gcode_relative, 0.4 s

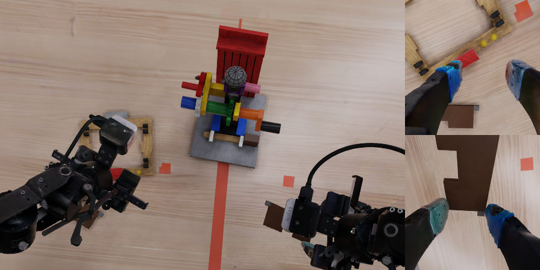R 189 -144 100, 15 35 -93, 98 -19 9, 34. L 263 165 60, 38 -17 -91, -41 -91 0, 39. Camera 45 9 909, 33 3 -94, 9 -100 0

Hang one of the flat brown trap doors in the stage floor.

T1 G91 G1 X18.4 Y54.3 Z-24.5 A-4.1 B15.7 C-18.7 S0.0
T2 G91 G1 X-4.9 Y-39.2 Z8.8 A-6.9 B-19.9 C-10.1 S50.4
